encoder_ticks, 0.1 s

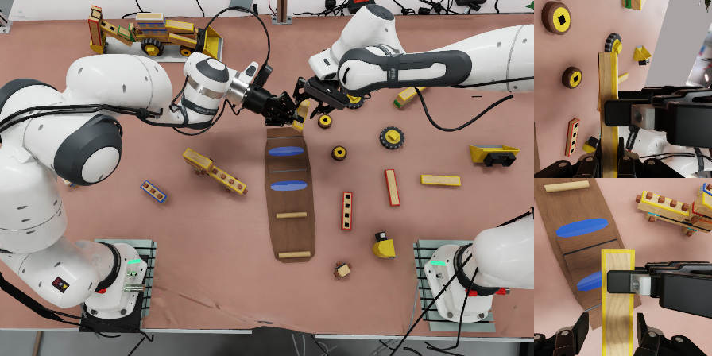R joints -9 30 51 -112 4 137 -128, 456 -63 183, -19 41 -89, 35 88 33, 54. L joints -35 31 -1 -108 -87 115 26, 414 -42 196, -34 -88 -34, 19 -41 89, 17. Camera -49 27 1057, 31 3 -95, 0 -100 -3
1944,2386,2630,778,2096,3610,587,54,1651,2404,2040,823,1055,3351,2349,17

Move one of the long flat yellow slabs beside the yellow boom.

1950,2402,2628,792,2084,3608,591,53,1651,2404,2040,823,1055,3351,2349,0
